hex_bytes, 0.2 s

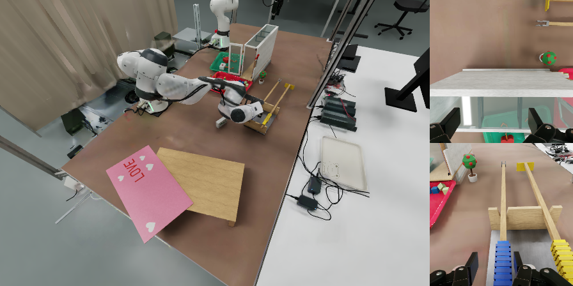R 244 786 831, 42 58 70, 85 2 -53, 50. L 415 462 1426, 0 100 1, -52 1 -85, 87. Camera 864, -2 81 59, 100 2 0

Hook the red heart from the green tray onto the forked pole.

7E38028917FA7FB7FA6F0800800800800800800000
